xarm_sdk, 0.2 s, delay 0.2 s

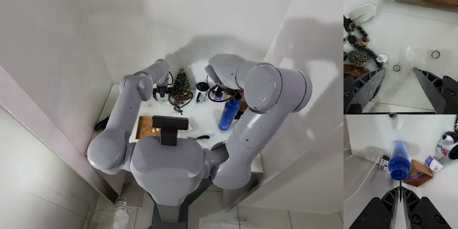R 393 -284 264, 26 -48 -84, 88 47 1, 4. L 561 101 12, 0 -1 -100, -18 98 -1, 69. Camera -249 -34 944, 59 5 -80, 9 -100 0
right.set_servo_cartesian([392.8, -284.0, 264.4, 179.6, 32.8, 117.7])
right.set_gripper_position(41)
left.set_servo_cartesian([561.0, 100.6, 12.3, -179.6, 0.1, -169.4])
left.set_gripper_position(708)

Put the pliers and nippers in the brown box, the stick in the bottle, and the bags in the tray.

right.set_servo_cartesian([391.2, -284.0, 255.6, 180.1, 32.7, 117.8])
right.set_gripper_position(0)
left.set_servo_cartesian([560.6, 101.0, 10.4, -179.7, -0.1, -169.3])
left.set_gripper_position(712)
